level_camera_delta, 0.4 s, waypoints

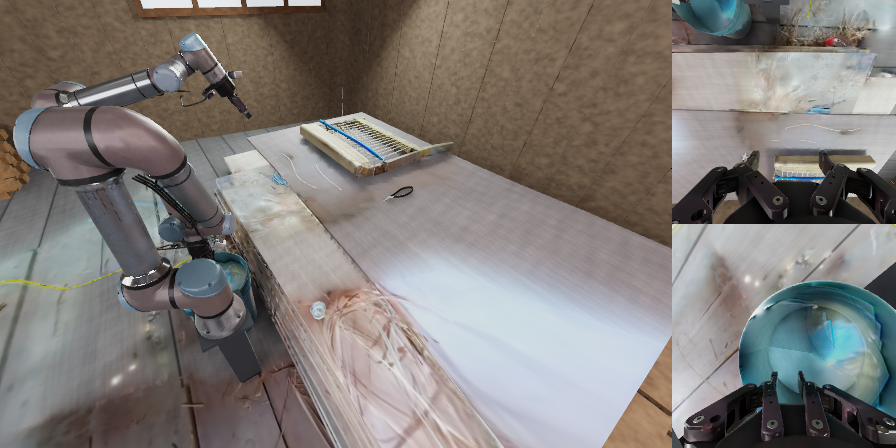R -518 859 677, 4 95 -30, 15 29 95, 32. L -390 397 1196, 38 88 27, -54 -2 84, 88. Camera 919, 0 65 76, 100 0 0

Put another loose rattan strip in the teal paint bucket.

R499403506510491505499
